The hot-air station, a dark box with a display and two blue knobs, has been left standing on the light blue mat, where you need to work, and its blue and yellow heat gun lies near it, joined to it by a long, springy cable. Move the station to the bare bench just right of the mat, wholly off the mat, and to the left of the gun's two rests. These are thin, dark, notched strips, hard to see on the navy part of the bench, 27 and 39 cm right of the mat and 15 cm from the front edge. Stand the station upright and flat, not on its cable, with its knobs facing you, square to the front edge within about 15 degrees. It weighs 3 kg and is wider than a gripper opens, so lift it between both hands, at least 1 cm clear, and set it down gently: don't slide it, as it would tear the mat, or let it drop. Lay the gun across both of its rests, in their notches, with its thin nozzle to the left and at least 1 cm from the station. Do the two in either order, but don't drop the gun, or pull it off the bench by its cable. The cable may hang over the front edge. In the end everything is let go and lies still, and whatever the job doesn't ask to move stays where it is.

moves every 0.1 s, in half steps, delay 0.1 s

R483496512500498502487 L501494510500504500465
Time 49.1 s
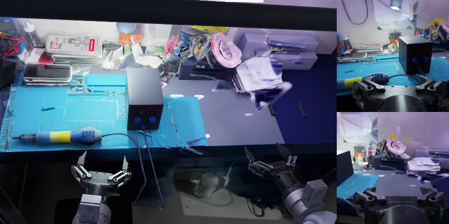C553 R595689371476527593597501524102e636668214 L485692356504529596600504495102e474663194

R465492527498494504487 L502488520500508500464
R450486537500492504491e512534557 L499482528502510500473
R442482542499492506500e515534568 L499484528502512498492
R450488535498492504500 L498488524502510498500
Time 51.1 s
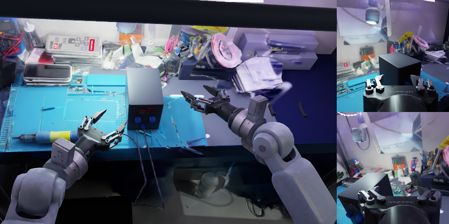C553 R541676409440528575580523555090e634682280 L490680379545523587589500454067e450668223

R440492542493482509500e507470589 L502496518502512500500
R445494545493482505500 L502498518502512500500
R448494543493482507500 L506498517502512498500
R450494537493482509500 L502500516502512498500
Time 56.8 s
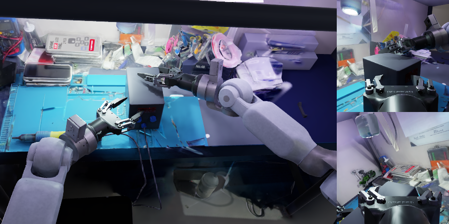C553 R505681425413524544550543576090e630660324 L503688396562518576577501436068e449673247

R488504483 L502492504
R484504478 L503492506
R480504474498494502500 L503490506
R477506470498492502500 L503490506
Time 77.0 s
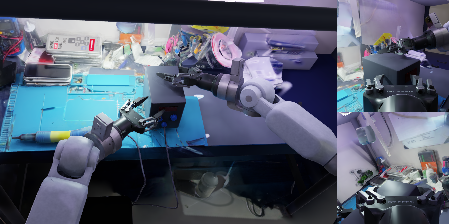C553 R520678424415526545552542574096e644655322 L518683395562519576578500437065e455677248

R440458440499482512500 L500428516517498496490
R440456438501482510500 L504428517517498496490
R438458436501482510500 L506428517517498496490
R442458436501480510500 L511428515517500496490
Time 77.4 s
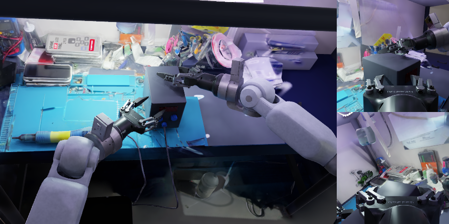C553 R520677424415526546552542574096e644655322 L518683395562519576578500437065e456677248

R446460436501480510500 L513430515515500493490
R452460437501480510500 L517430516515500493490
R454460437501482512500 L521430516517498496490
R456460437501482512500 L523430516517498496490
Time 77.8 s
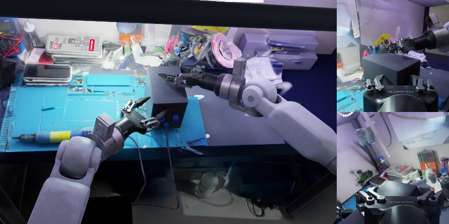C553 R522677424415526545552542574096e645654321 L520683395562518576578500437065e456677248

R456460437501482512500 L523428516515500495490
R456460437499480512500 L521428516515500495490
R458458440501480512500 L523426516517500496490
R458456440501482510500 L525426516517498494490
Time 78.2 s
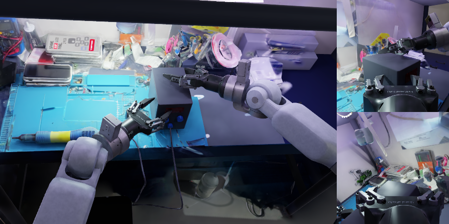C553 R525678423415526546552542574096e648654320 L523683395562519576577500437065e458678249

R460458442501482510500 L525426516517498494490
R458458442501482512500 L523428516517500496490
R458462440499482512500 L523428516515500495490
R460460442499482512500 L523428516515500493490
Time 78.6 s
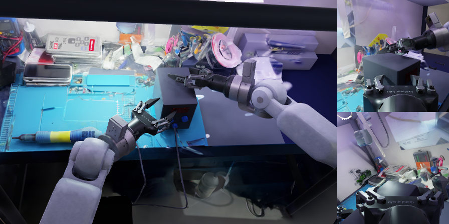C553 R529678424415526546553542574096e650653319 L527683395562519576577500437065e459679249

R460458442501482512500 L525426516517500494490
R460458442501482512500 L522426518517500496490
R460458442501482512500 L522426518517498496490
R458458442501482512500 L523424516517498494490
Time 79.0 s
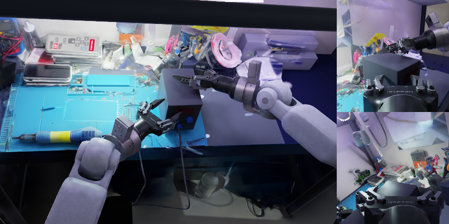C553 R533678424415526546553542574096e652652317 L531684395562519576577500436065e461680250

R456458441501482512500 L521426516517498494490
R450460441501480510500 L512426517517500496490
R447460443501480510500 L510426517517500496490
R449462443501482512500 L512426517517500496490
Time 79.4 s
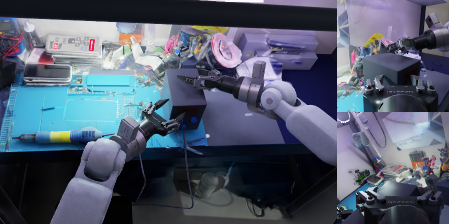C553 R536677424415526546553542574096e654652317 L534683395562519576577500436065e462680250

R451464443501482512500 L515428515515498493490
R451462445501482510500 L515428515515498493490
R447460445501482510500 L508426517517498494490
R445460444501482510500 L506426517517500496490
